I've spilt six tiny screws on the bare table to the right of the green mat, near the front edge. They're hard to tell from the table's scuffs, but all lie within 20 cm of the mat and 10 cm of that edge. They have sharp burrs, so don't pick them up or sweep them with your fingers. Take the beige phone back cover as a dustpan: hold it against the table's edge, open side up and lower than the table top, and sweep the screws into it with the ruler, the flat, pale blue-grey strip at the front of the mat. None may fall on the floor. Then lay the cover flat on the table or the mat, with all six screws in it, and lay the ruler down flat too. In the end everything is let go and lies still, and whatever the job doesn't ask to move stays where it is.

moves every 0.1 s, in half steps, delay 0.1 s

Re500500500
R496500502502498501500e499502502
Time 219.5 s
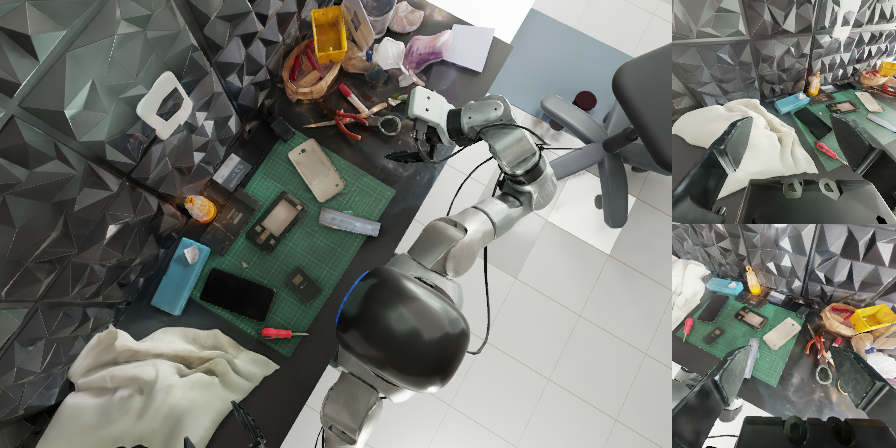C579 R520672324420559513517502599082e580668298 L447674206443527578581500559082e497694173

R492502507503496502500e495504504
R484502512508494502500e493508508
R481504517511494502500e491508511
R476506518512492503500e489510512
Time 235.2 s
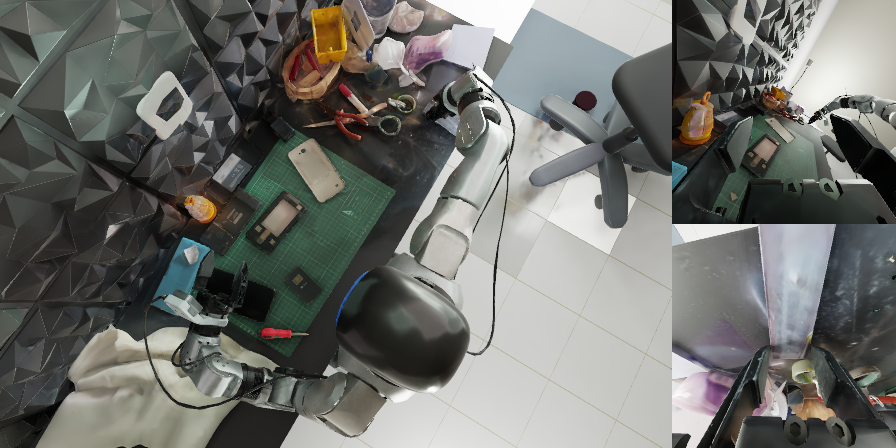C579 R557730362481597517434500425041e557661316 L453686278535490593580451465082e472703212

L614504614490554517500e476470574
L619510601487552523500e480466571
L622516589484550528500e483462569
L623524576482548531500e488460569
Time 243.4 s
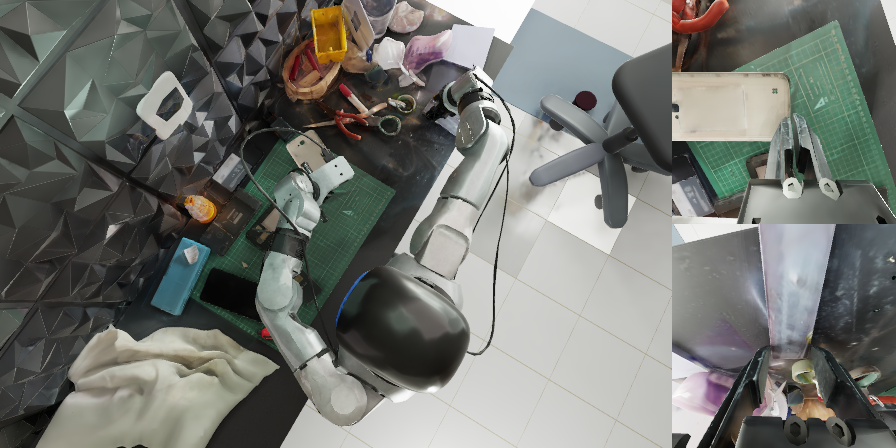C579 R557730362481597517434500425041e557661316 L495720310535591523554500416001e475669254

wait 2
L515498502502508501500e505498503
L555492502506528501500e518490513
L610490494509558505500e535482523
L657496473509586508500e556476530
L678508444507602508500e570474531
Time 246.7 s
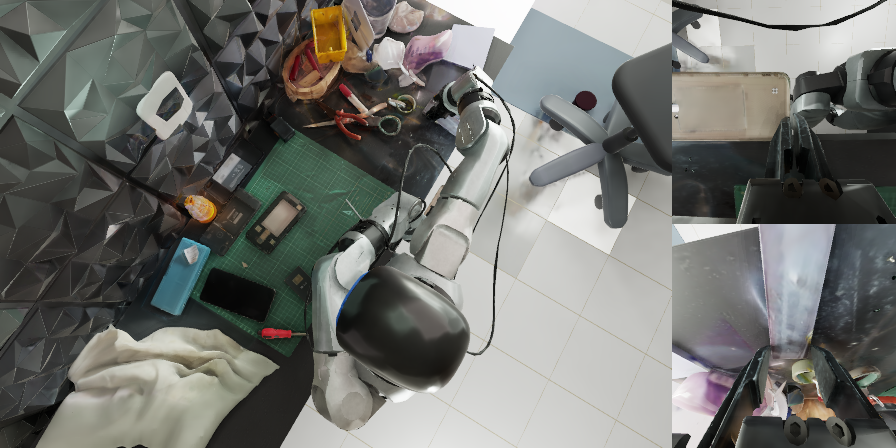C579 R557730362481597517434500425041e557661316 L545728282533592478446499416001e499664262

L498510499
L498512499
L499512497
L499512497
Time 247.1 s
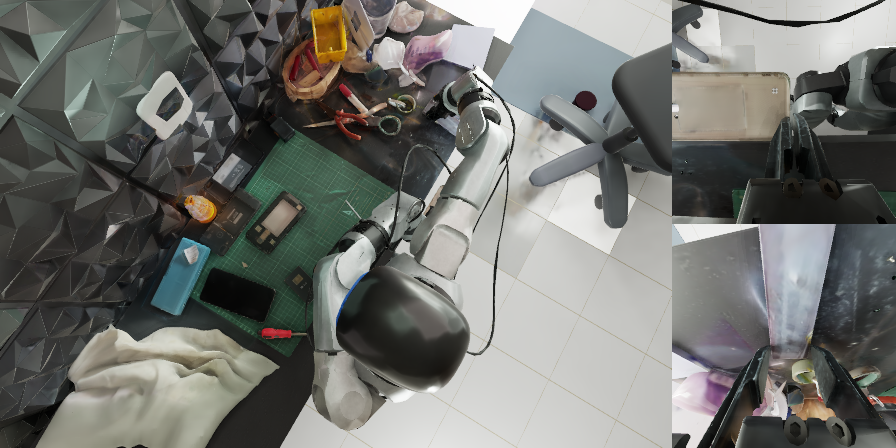C579 R557730362481597517434500425041e557661316 L544730282533592478446499416001e500665262

L499512497
L501514498
L501514498
L498514499
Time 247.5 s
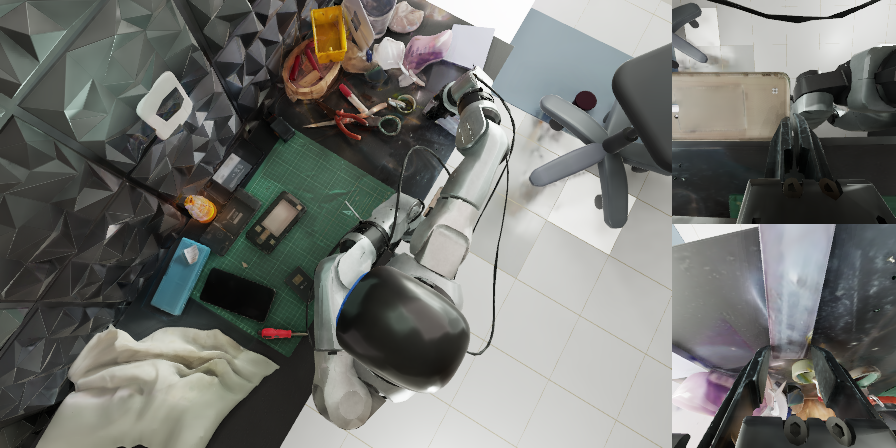C579 R557730362481597517434500425041e557661316 L545732282532592478446499416001e500666262

L498512499
L499512497
L501512498
L501514498
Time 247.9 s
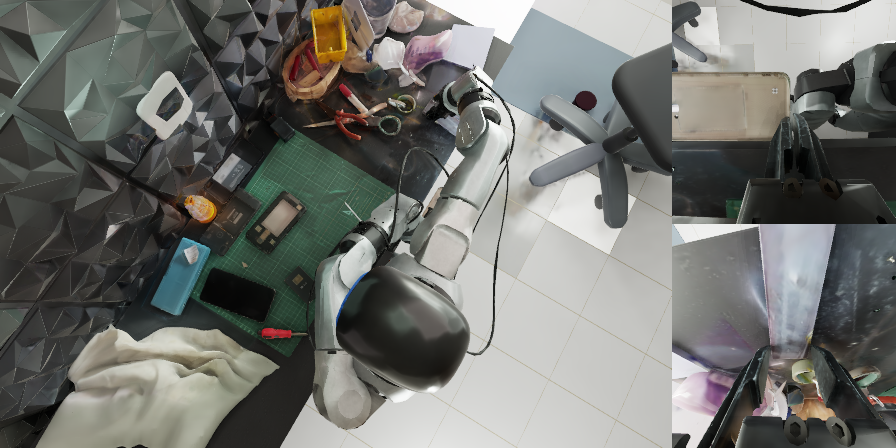C579 R557730362481597517434500425041e557661316 L544733282532592478446499416001e501668261

L498512499502498504500
L496512500502494504500
L495508497
L496506500499496502500
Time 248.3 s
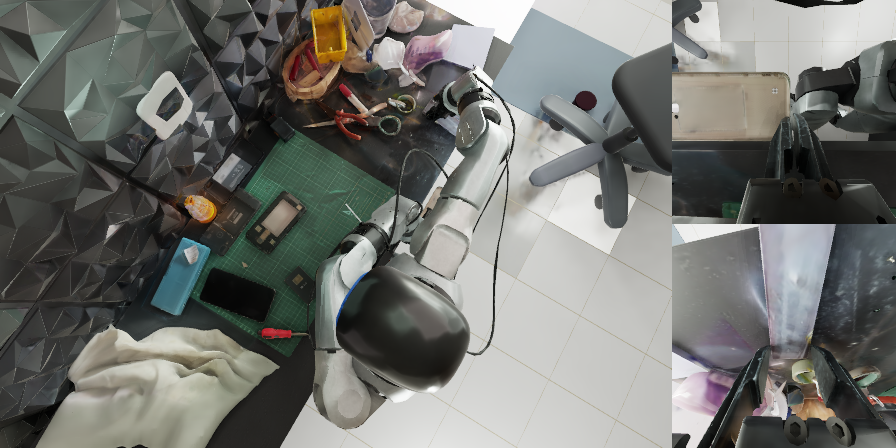C579 R557730362481597517434500425041e557661316 L544735282532593480448500414001e501668261

L494502499499494502500
L496502500
L496502500
L496500502
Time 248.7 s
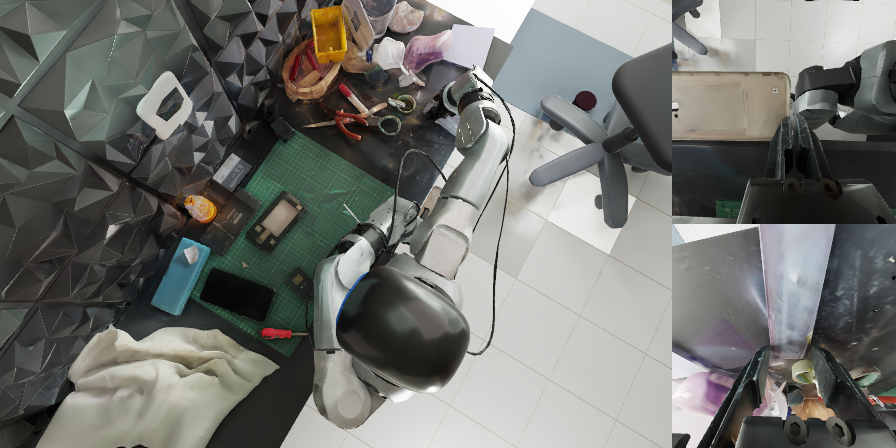C579 R557730362481597517434500425041e557661316 L543735282533592480450499413001e500668261

L494502503
L493502505
L490502506
L490502506
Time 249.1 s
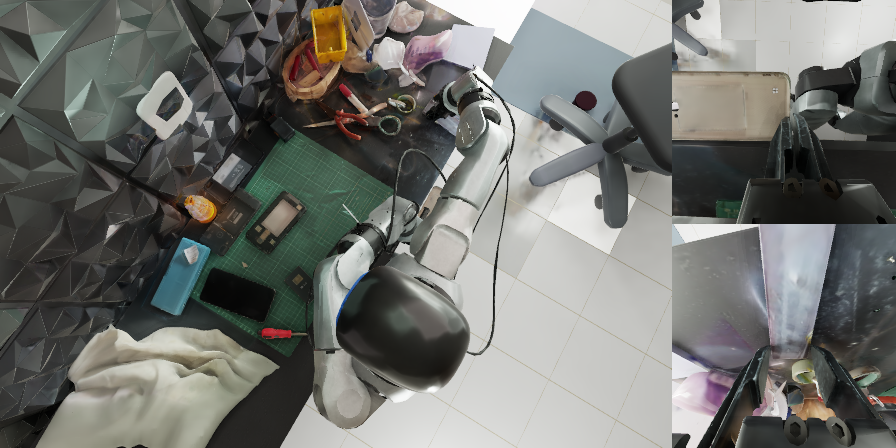C579 R557730362481597517434500425041e557661316 L543735283533592480450499413001e500668261

L489502507
L487502506
L486502508
L486502508
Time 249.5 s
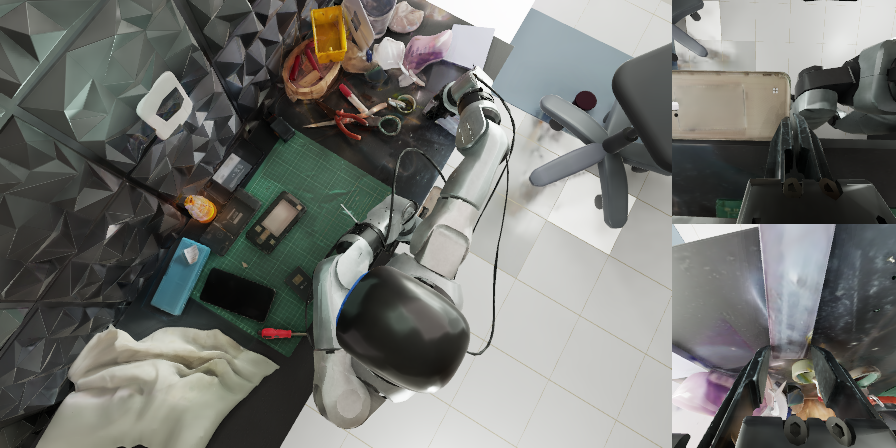C579 R557730362481597517434500425041e557661316 L543735283534592479450499414001e499669261

L488504509
L488504509
L489504507
L489504507
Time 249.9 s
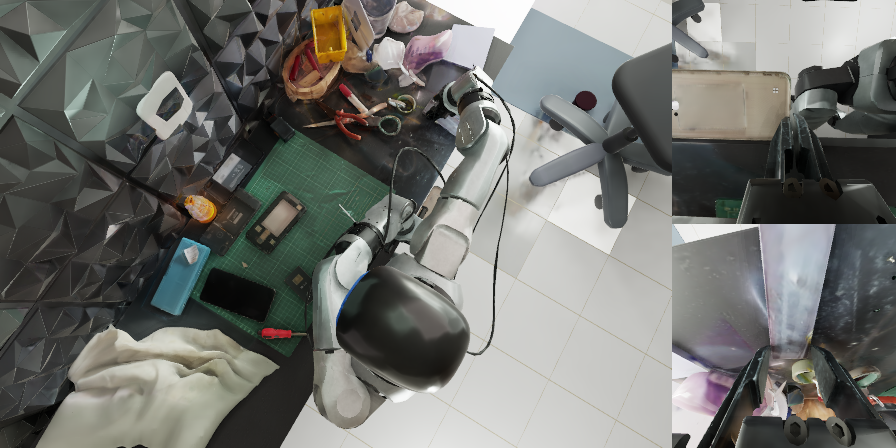C579 R557730362481597517434500425041e557661316 L542735283534592479450499414001e499669261

L489504507
L489504507
L489502507
L490502506
L500500500500500500500
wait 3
R504506498
R505512496501500503490
